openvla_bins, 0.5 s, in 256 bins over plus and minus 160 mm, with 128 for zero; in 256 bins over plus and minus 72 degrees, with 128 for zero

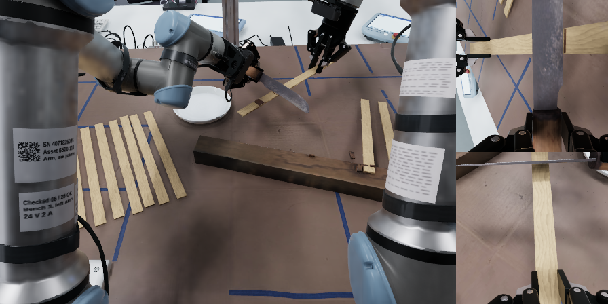R 253 -243 893, -31 83 47, -61 -55 57, 23. L 79 -218 875, 65 13 75, -49 83 28, 30. Camera 601, -3 -70 -71

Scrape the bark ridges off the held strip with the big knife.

128 128 128 128 128 128 0 94 151 115 128 128 128 0
